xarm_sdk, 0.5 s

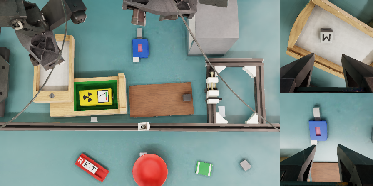R 137 -7 146, 6 14 -99, -8 -99 -14, 29. L 73 249 96, 0 1 -100, -86 -52 0, 36. Camera -162 14 804, 18 1 -98, 1 -100 -1
right.set_servo_cartesian([137.1, -7.4, 146.5, -171.9, -2.6, -4.8])
right.set_gripper_position(362)
left.set_servo_cartesian([72.6, 248.9, 96.4, -179.8, 0.6, -58.9])
left.set_gripper_position(449)

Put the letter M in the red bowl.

right.set_servo_cartesian([241.3, -85.5, 161.7, -177.9, 0.5, -57.7])
right.set_gripper_position(352)
left.set_servo_cartesian([72.5, 249.2, 96.3, -179.8, 0.7, -58.8])
left.set_gripper_position(443)
